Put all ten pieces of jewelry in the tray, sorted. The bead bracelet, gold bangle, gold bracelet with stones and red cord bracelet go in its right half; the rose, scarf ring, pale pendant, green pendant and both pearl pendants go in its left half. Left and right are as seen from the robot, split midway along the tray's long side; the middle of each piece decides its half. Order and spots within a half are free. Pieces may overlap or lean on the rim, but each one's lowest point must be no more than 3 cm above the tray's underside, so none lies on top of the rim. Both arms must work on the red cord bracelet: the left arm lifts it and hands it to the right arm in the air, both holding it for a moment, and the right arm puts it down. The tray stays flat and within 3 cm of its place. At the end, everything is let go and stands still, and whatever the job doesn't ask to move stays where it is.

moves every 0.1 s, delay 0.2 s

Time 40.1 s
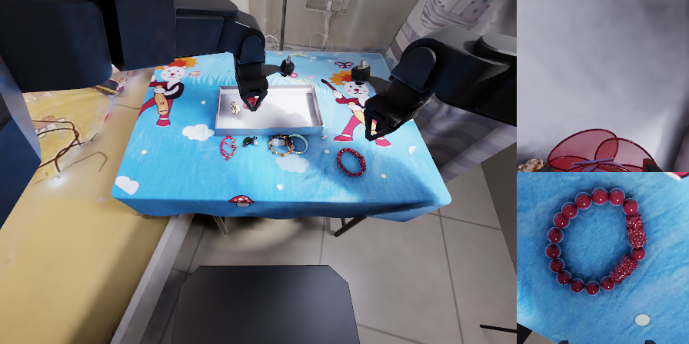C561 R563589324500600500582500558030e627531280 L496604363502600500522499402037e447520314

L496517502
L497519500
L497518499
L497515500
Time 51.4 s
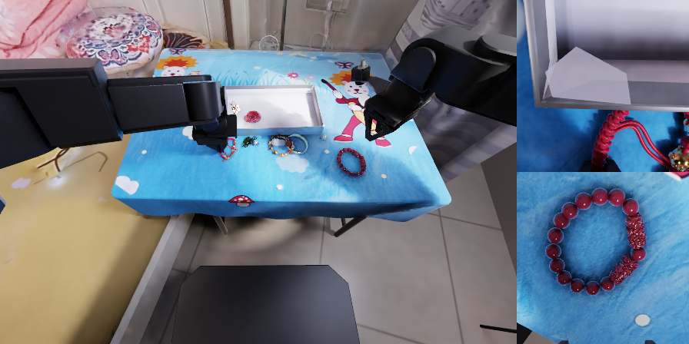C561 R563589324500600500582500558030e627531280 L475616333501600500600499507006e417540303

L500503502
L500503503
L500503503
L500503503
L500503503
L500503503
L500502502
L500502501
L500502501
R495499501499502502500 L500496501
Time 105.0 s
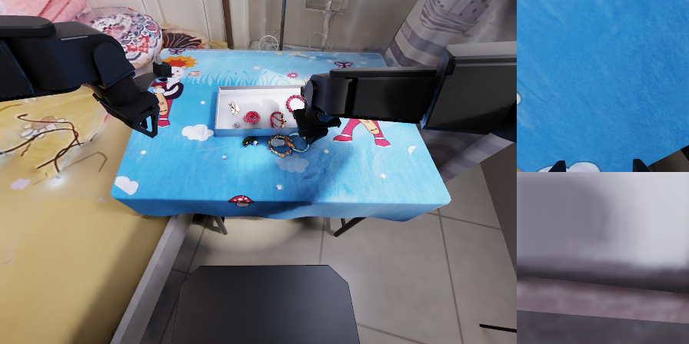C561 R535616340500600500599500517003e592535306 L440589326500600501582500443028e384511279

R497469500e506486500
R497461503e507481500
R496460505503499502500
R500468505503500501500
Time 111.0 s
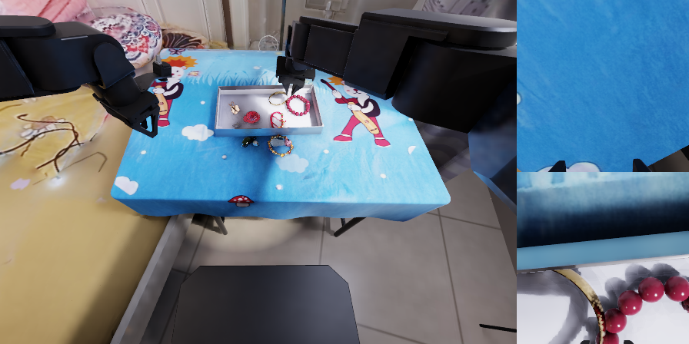C561 R524609381496599515600505492013e562533313 L440589326500600501582500443028e384511279

R498508497
R499507497
R499507497
R499507496
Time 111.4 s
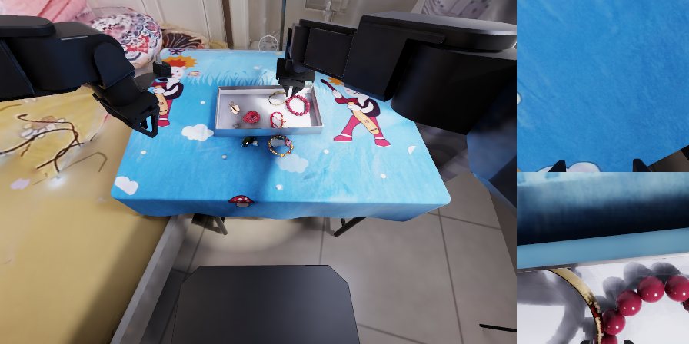C561 R524610381496599514600505492013e562534313 L440589326500600501582500443028e384511279

R499507496
R498507496
R498507496
R498507497
R498507497
R499507496
R499507496
R498507496
R499507496
R499507496
R499507496
R498507496
R499507496
R498506497
R498505497
R499505497
R499505498
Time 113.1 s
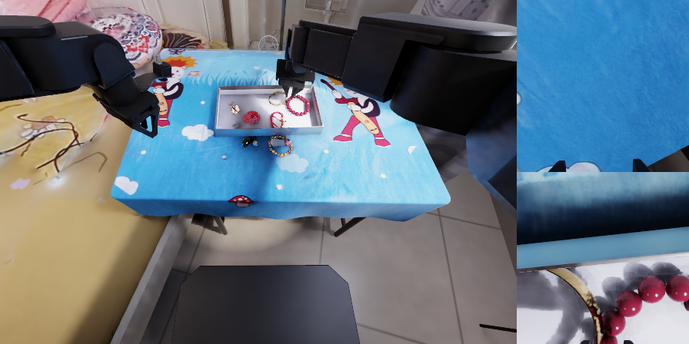C561 R524610381496599514600505491013e562534313 L440589326500600501582500443028e384511279

R498505497
R499505497
R499505497
R498500497
R499495497
R499483499
R497471500
R500467502501497499520
R502465505503495499520
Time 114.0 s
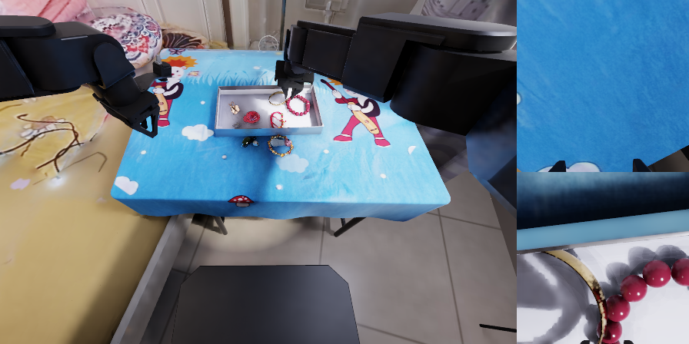C561 R523610378497599511599504491013e562534313 L440589326500600501582500443028e384511279

R502471499503489498513
R500478492502483497500
R501482488502480496500
R500482487502479496500
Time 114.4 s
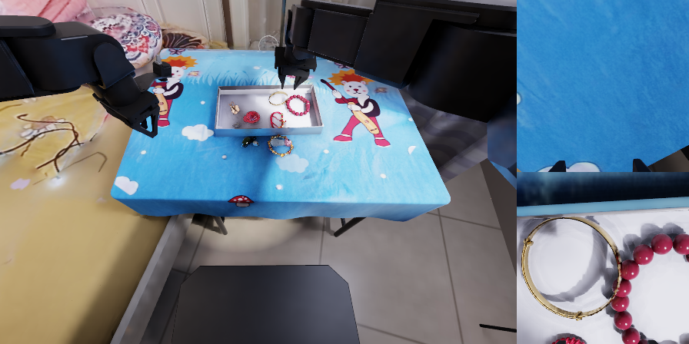C561 R522599377495599511600505504032e567528314 L440589326500600501582500443028e384511279

R499485485502479495500
R500487484503479495500
R499490483502479496500
R500491483502479496500
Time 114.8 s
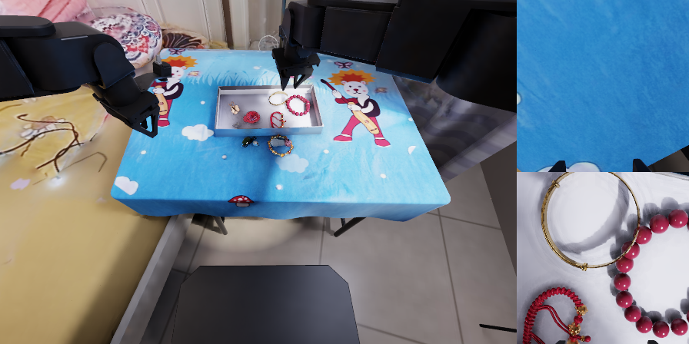C561 R520596371496599511595500532032e574524313 L440589326500600501582500443028e384511279

R500492483502480495500
R500492482502479495500
R499494482502479496500
R501494483502480496500
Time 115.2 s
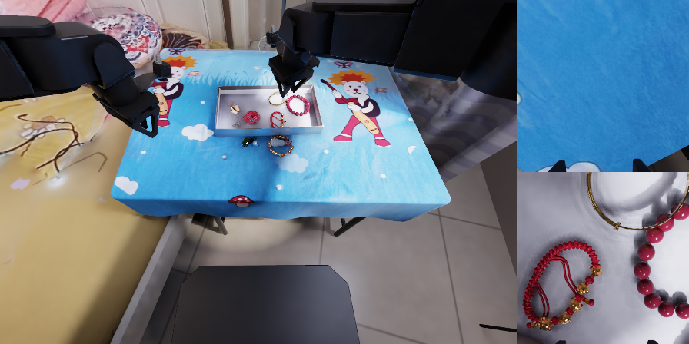C561 R519595364497599511582496558032e578521312 L440589326500600501582500443028e384511279

R502495483502480496500
R501494483502480496500
R501495483502480496500
R500496483502480495500
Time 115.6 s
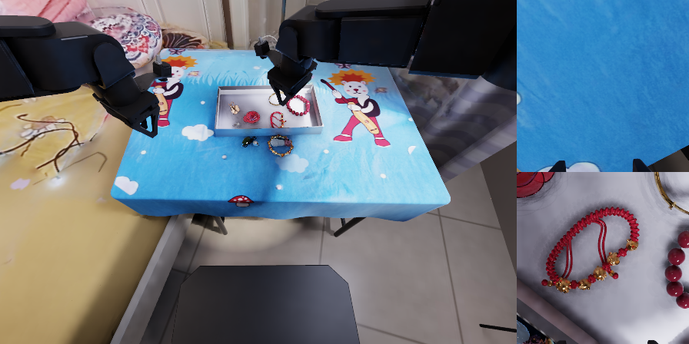C561 R518595356497599511562493578032e581518311 L440589326500600501582500443028e384511279

R501497482501480495500
R501497482501479496500
R502498484502480496500
R503499486502482496500
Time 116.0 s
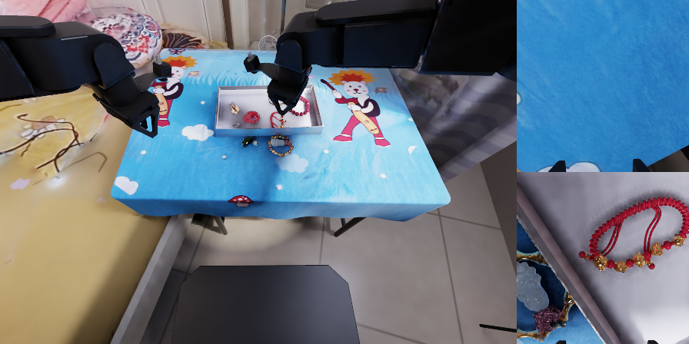C561 R516595349498599511536490593032e582516311 L440589326500600501582500443028e384511279

R502499490502488497500
R503499493502491497500
R503500494501490497500
R503501494501490497500
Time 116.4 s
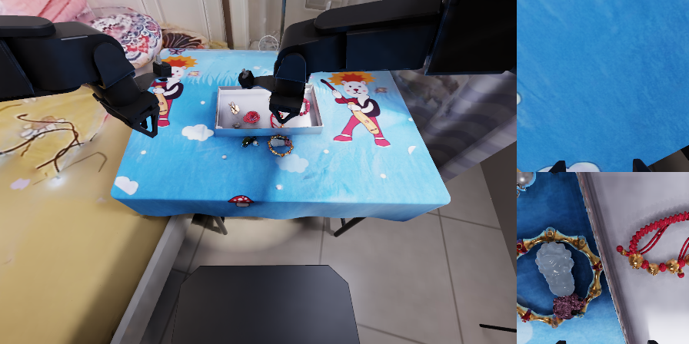C561 R515596344499599513518488598032e582515311 L440589326500600501582500443028e384511279

R502500495502491498500
R502498497501494498500
R502499498501495498500
R502501500502495498500
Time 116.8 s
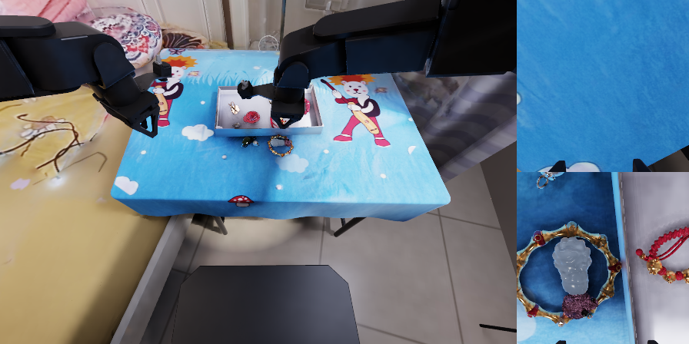C561 R515598342499599512508488599032e582515311 L440589326500600501582500443028e384511279

R503503500502495498500
R503501500501497498500
R502500500
R501499501
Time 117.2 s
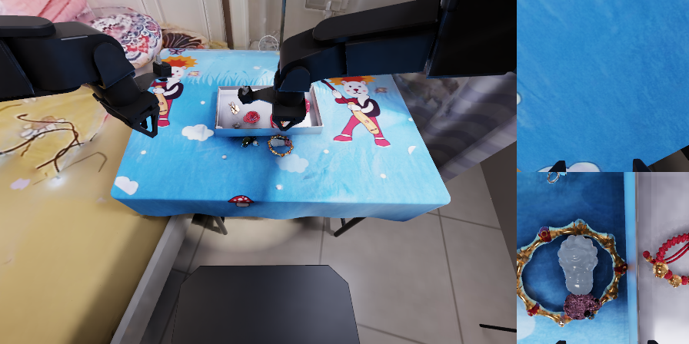C561 R516599341499599513502487599032e581515311 L440589326500600501582500443028e384511279

hold
R501499501
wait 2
R501498501
R501497502
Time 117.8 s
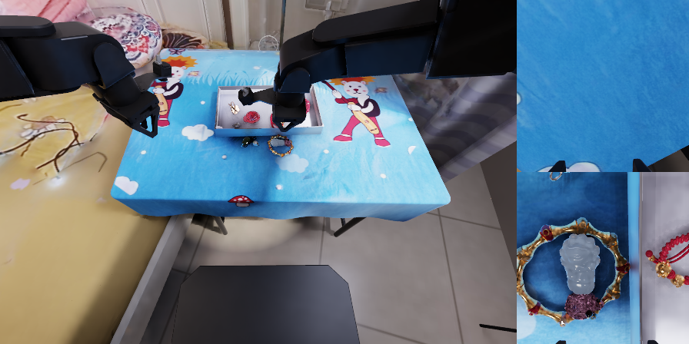C561 R516599341500599513502487599032e581515311 L440589326500600501582500443028e384511279

R500497501
R500498501
R500498501
R500498501
R501498501
R501498501
R500498501
R500498501
R500498501
R500498501
R500498501
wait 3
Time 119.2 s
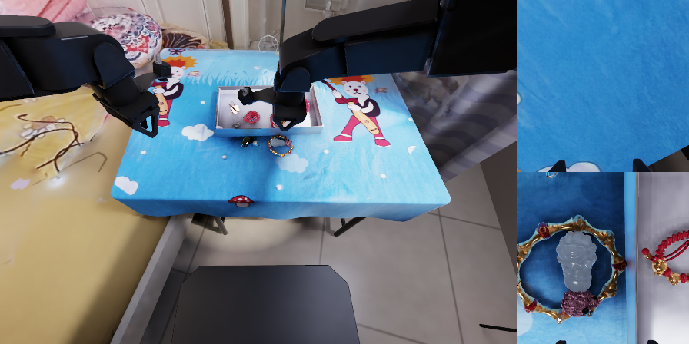C561 R516599341500599514501486599032e581514311 L440589326500600501582500443028e384511279

R500505497500501501500
R499511494500503501500
R500518490
R500522489
R500525487497500500500
R500523488497500500500
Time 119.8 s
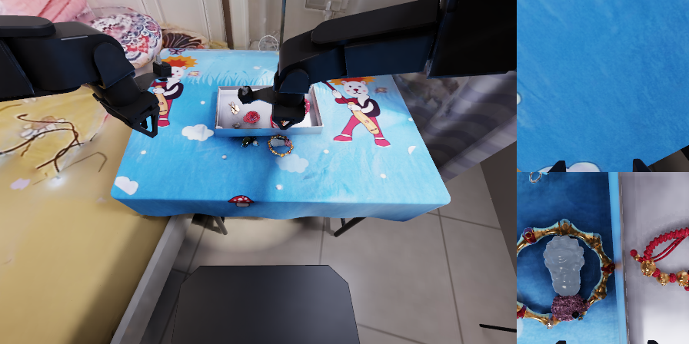C561 R516601342500599517503483599032e581515311 L440589326500600501582500443028e384511279

R499517491
R500515493
R500516494
R500517494
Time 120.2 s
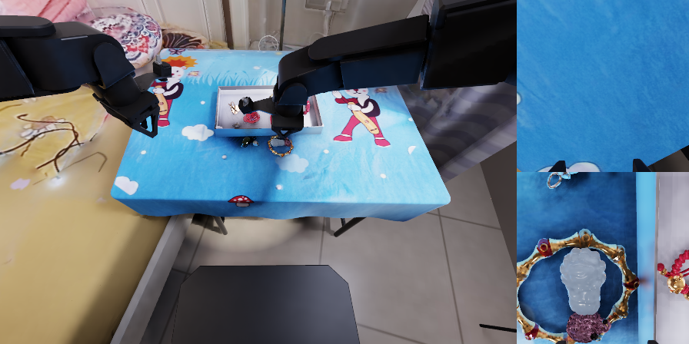C561 R516605340499599516503484599032e580518312 L440589326500600501582500443028e384511279

R500517494
R502516496
R503513497
R502510497
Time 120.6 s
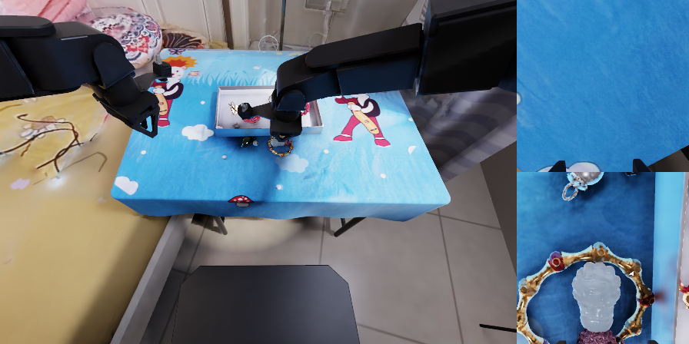C561 R515608339499599516502484599032e580520312 L440589326500600501582500443028e384511279

R502509497
R502509497
R502509497
R502509497
R502509497
R501506498
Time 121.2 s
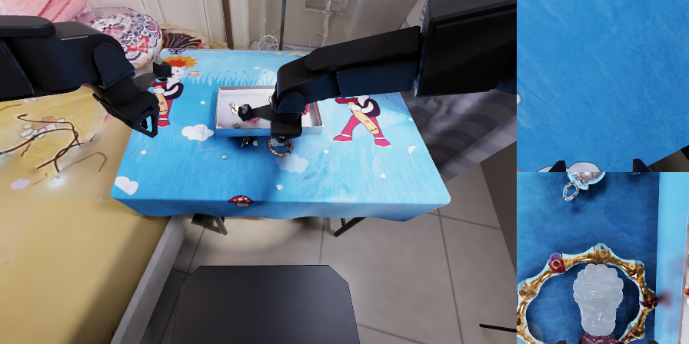C561 R515609339499599515502485599032e580520312 L440589326500600501582500443028e384511279

R501503500
hold
hold
hold
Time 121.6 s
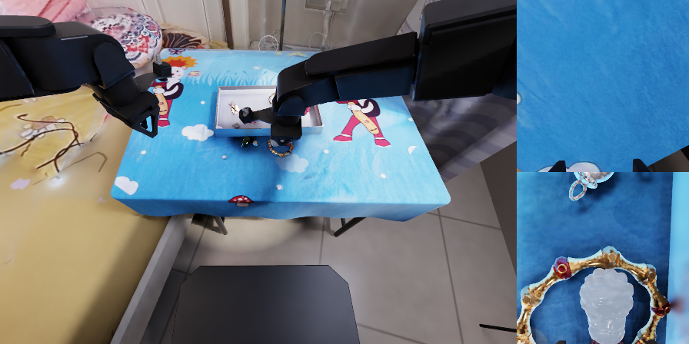C561 R516610339499599514503486599032e580522312 L440589326500600501582500443028e384511279

hold
R500506499
R499511499
R500513498
R499512499
R500508500
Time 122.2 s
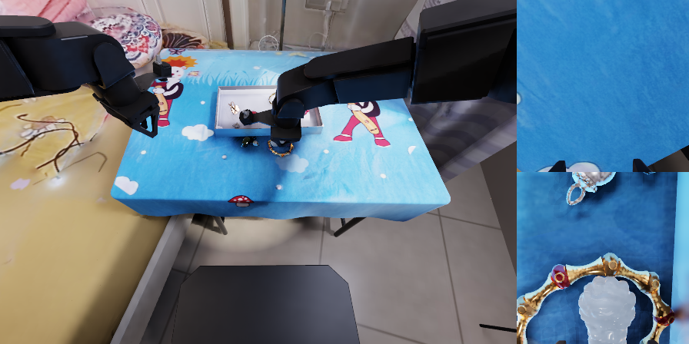C561 R516614338499599514503486599032e579523312 L440589326500600501582500443028e384511279

R500507500
R500504500499500500494
R500502500499501500494
R500501501500501500489
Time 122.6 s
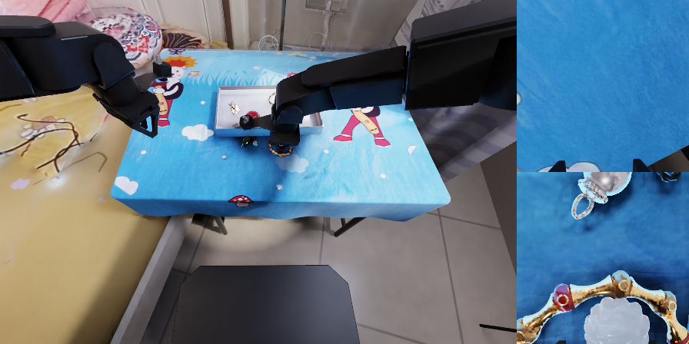C561 R516616338499599514503486599031e578525312 L440589326500600501582500443028e384511279

R501501501500501499489
R501501499499501500489
R500501499500500500489
R501501500500500500494
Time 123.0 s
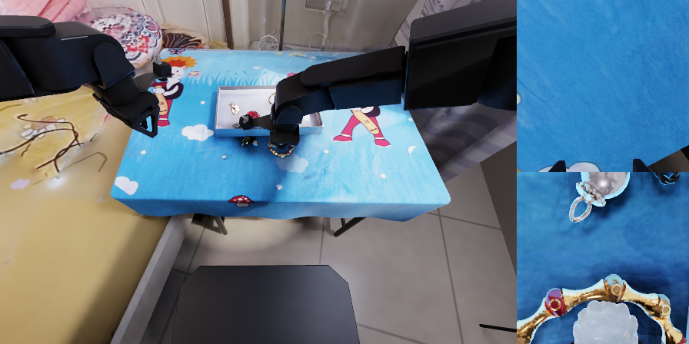C561 R515616339499599514503486599020e578525312 L440589326500600501582500443028e384511279

R501501499499500500494
R501496499499500500494
R501492499500501500504
R501478500
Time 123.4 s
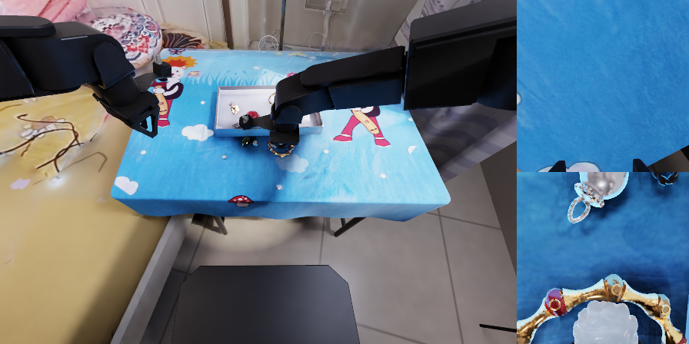C561 R515616339499599514503486599020e578525312 L440589326500600501582500443028e384511279

R500466500
R498459501e514481497
R499455506e515480496
R497466504
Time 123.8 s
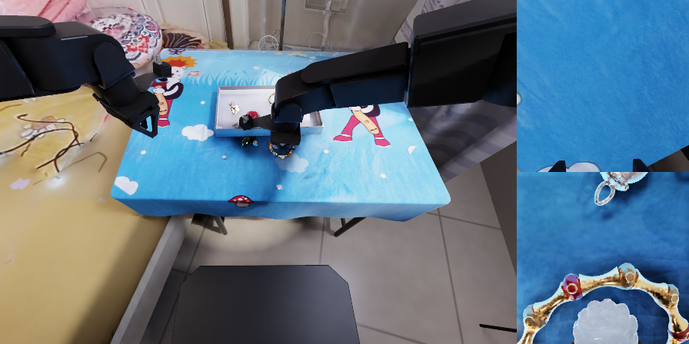C561 R516611337503599513503487599020e579523312 L440589326500600501582500443028e384511279

R498475501
R498483501
R499486501
R500487502
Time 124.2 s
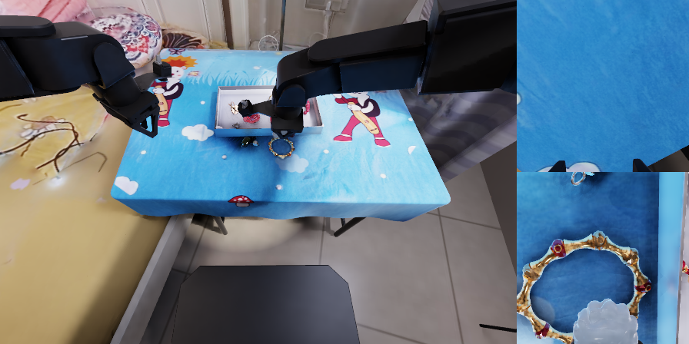C561 R516604338501599513504487599020e581520311 L440589326500600501582500443028e384511279

R500487502
R500487502
R499487503
R499491503
R499496501
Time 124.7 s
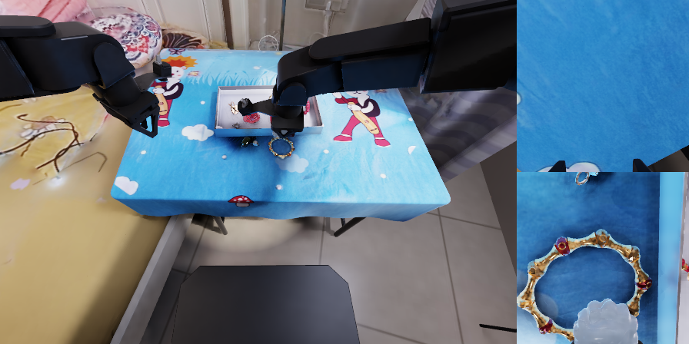C561 R516602338501599514504486599020e582519311 L440589326500600501582500443028e384511279

R500498499
R500498499
R500498499
R500498499
R500498499
R500498500
hold
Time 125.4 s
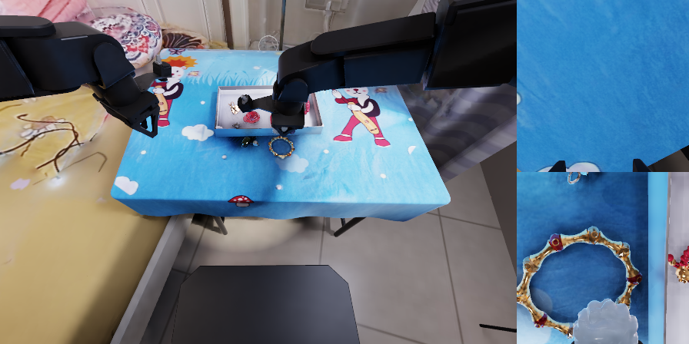C561 R516602338500599514504486599020e582518311 L440589326500600501582500443028e384511279

R500498501
R500498501
R500498501
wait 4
R497499505
R495499510
R489498524503500500500
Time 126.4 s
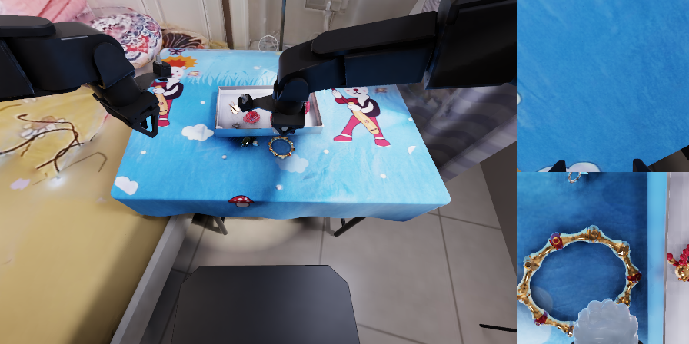C561 R516601338500599514503486599020e582518311 L440589326500600501582500443028e384511279

R484497537504501500500
R484496531504501500500
R486496533504502500500
R486497535503501500500
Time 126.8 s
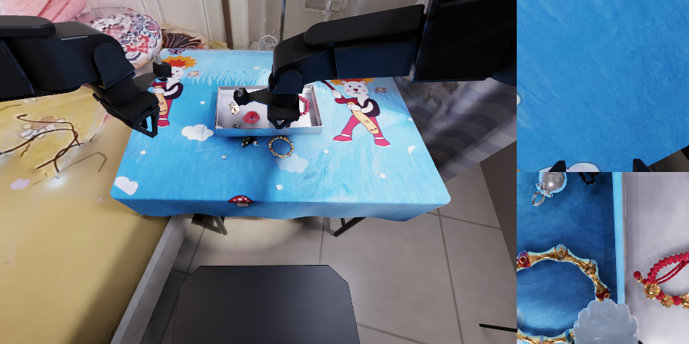C561 R511600346499599515502485599020e576517312 L440589326500600501582500443028e384511279

R484497543504502500500
R487497531504502500500e478505504
R490497531504503499500e478506503
R487501531502502501500
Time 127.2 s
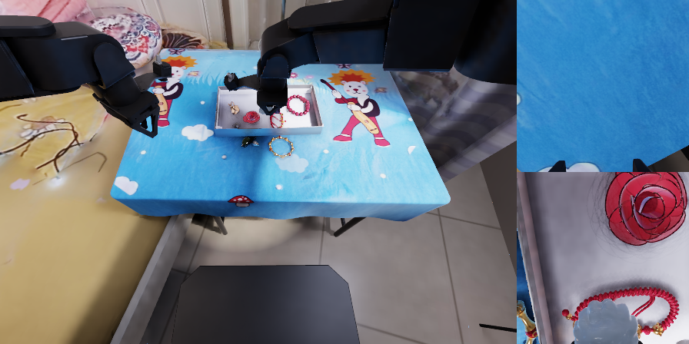C561 R506599357498598519502481598020e567517314 L440589326500600501582500443028e384511279

R488503531503502500500
R486506528503502500500
R489510528503502500500
R492517527503503499500
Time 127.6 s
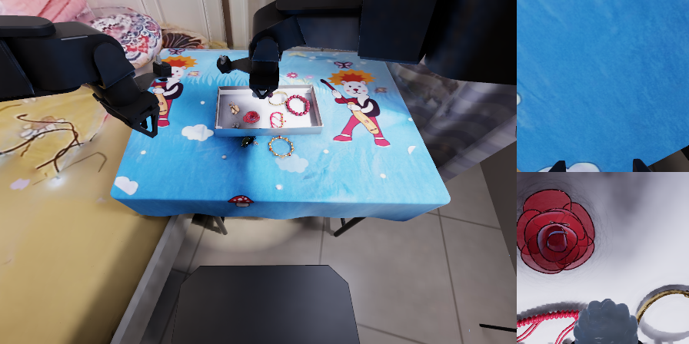C561 R501596368496597523502477597020e558518315 L440589326500600501582500443028e384511279

R493524519502502499500
R497531510
R502534505500502497500
R504527501500502497500
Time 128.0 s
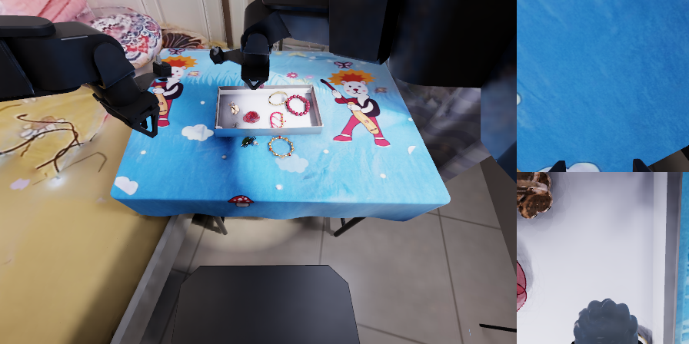C561 R496599377493596527503473596020e549520315 L440589326500600501582500443028e384511279

R503524498
R501522497
R501524497
R500523495
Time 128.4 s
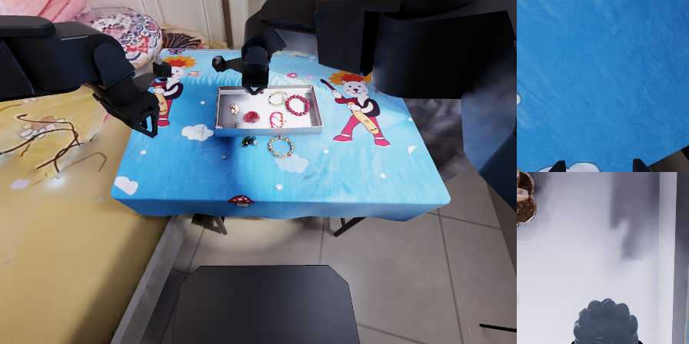C561 R497604379495596528504472596020e545523314 L440589326500600501582500443029e384511279

R500521495e494517498
R500517496e496515498
R497518494497502501500
R497517495
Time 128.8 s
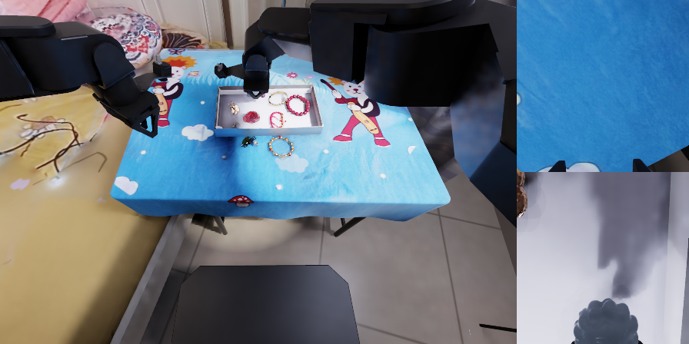C561 R498608379497596529503471596020e543526314 L440589326500600501582500443029e384511279

R497517495
R498516494499500499514
R500514494499500499513
R499511495499500499510
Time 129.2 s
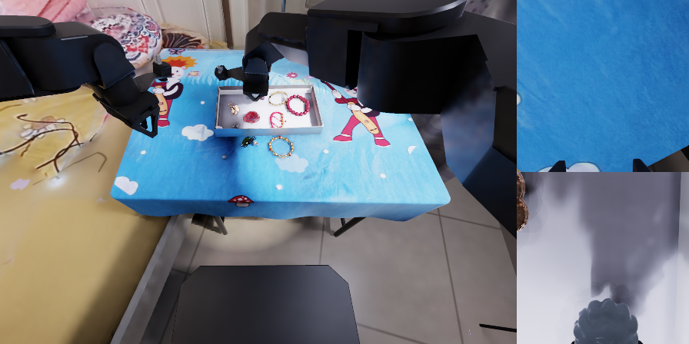C561 R498610379496596528504472596022e542528313 L440589326500600501582500443029e384511279

R499511495
R500511495
R500511494
R500512494
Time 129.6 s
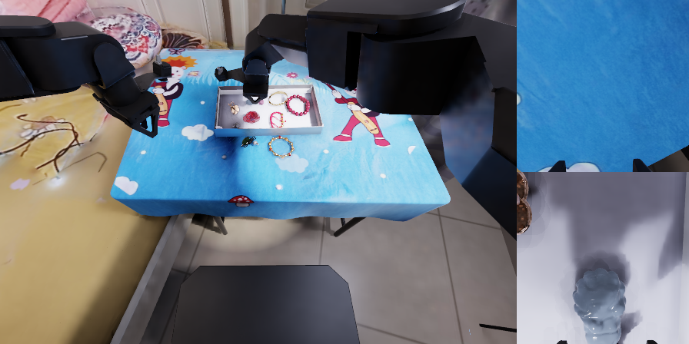C561 R498610379496596528504472596031e542528313 L440589326500600501582500443029e384511279

R499511495
R499511494
R500511495
R499512494
R500511495
R500511494
R500512494
R499512494
R499511494
R500511494
R500512494
R499511495
R500512495
R500511494
R500511494
R499511494
R499511494
R499511495
R500511495
R500511495
R500512494
R500512494
R500512494
R500511494
R500507494
R499502494
R497489495
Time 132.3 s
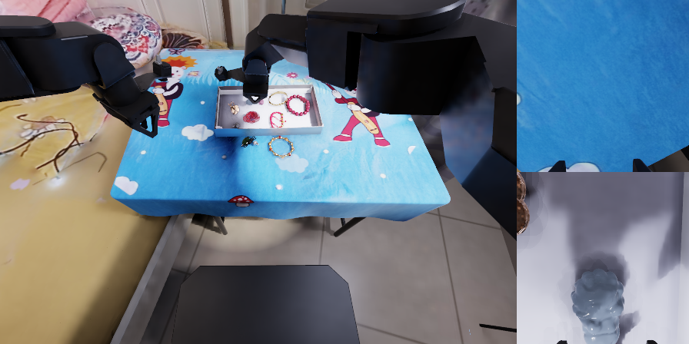C561 R498610379497596528504472596031e543528313 L440589326500600501582500443029e384511279

R498479496
R500473497500500501500
R500472497500502501500
R501481489497505501500
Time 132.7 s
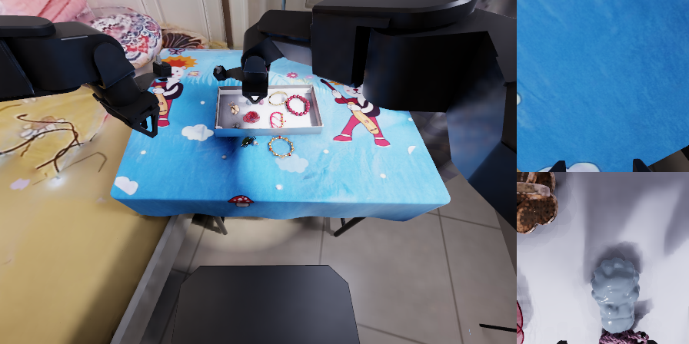C561 R498605377497596527505473596031e546526314 L440589326500600501582500443029e384511279

R500488483495508501500
R502490478495509501500e528506500
R503491475495510502500e530508499
R502498466494510504500
